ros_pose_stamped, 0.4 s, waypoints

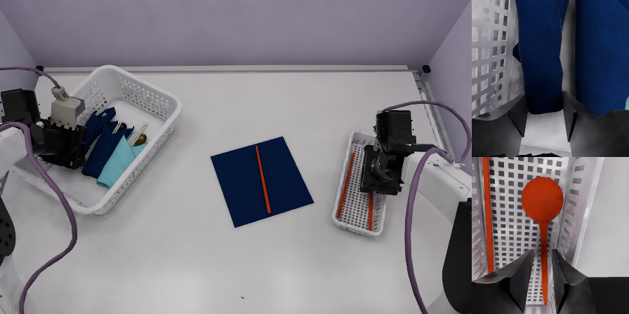R 370 -338 30, 38 -17 -91, -23 -97 8, 21. L 472 384 20, 50 -18 -85, -32 -95 0, 40. Camera 6 0 813, 50 -2 -87, -2 -100 1
right_pose: {position: {x: 0.3695, y: -0.3378, z: 0.0299}, orientation: {x: 0.971, y: -0.107, z: 0.202, w: 0.065}}
right_gripper: {position: 0.0209}
left_pose: {position: {x: 0.4720, y: 0.3839, z: 0.0197}, orientation: {x: 0.949, y: -0.158, z: 0.270, w: 0.047}}
left_gripper: {position: 0.0396}

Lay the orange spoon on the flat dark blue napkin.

right_pose: {position: {x: 0.3682, y: -0.3378, z: 0.0234}, orientation: {x: 0.971, y: -0.110, z: 0.201, w: 0.069}}
right_gripper: {position: 0.0222}
left_pose: {position: {x: 0.4675, y: 0.3847, z: 0.0187}, orientation: {x: 0.951, y: -0.157, z: 0.263, w: 0.038}}
left_gripper: {position: 0.0000}
